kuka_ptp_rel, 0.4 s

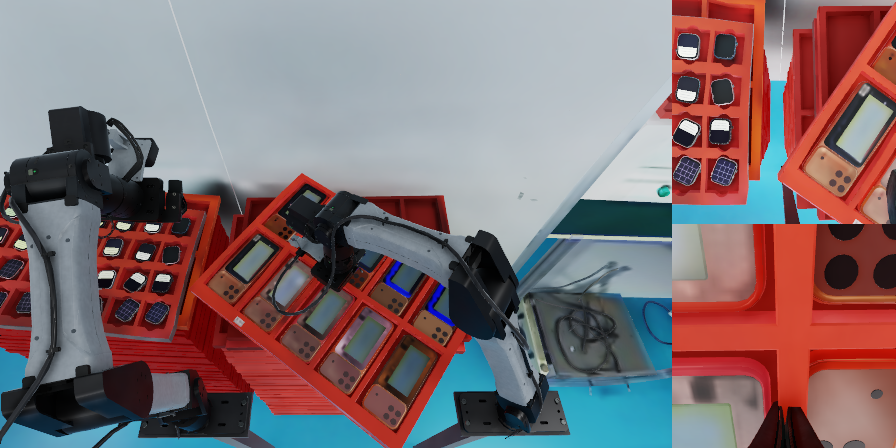R joints 54 124 109 -74 1 0, 250 29 93, 1 -1 -100, 80 -59 1, 4. L joints 12 78 99 -83 7 11, 285 350 314, 49 -2 -87, -2 -100 2, 98. Camera -120 39 873, 55 -1 -84, -1 -100 0

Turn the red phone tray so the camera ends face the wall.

R: PTP_REL {A1 0.82, A2 0.26, A3 0.44, A4 -0.10, A5 0.05, A6 17.54}
R: GRIP(0.0)
